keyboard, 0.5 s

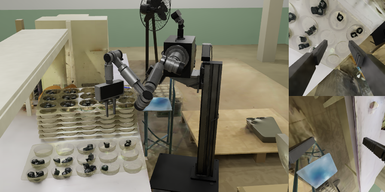R 28 863 2604, -53 84 14, -81 -55 21, 92. L -181 678 1582, 0 100 0, 73 -1 68, 41. Base. Head 0 36. Camera 921, 0 34 94, 100 0 0

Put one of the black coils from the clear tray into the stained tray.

L> x2 B 14 -20 -1.5
